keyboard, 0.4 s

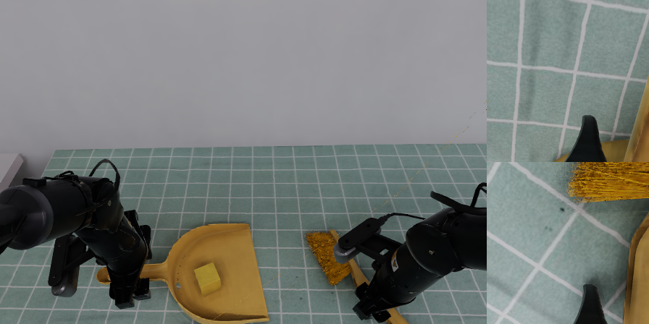R 203 577 237, -6 99 10, 83 0 55, 56. L -176 539 265, 7 99 8, -14 -7 99, 59. Camera 591, -2 73 69, 100 2 0

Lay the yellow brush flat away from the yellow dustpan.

R> d2 r24 s3 L> a1 r24 s3
